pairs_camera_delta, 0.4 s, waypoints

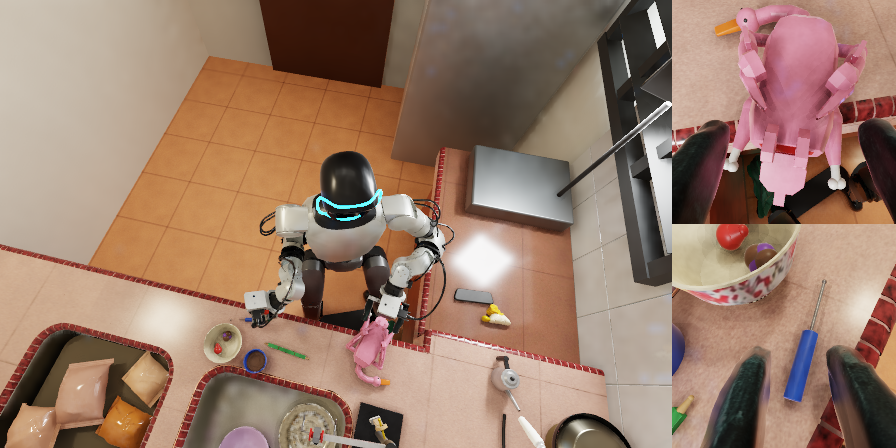R -241 275 972, -73 55 41, -29 -79 54, 28. L 126 276 924, -27 91 31, -92 -34 18, 72. Camera 1127, 0 -43 -90

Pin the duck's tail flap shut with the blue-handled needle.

R: position x=-4 y=+9 z=+14 rotation rx=+1.0 ry=+2.3 rz=+3.5 grip=-5 | L: position x=+1 y=+14 z=+11 rotation rx=+6.1 ry=+5.2 rz=+7.5 grip=+1
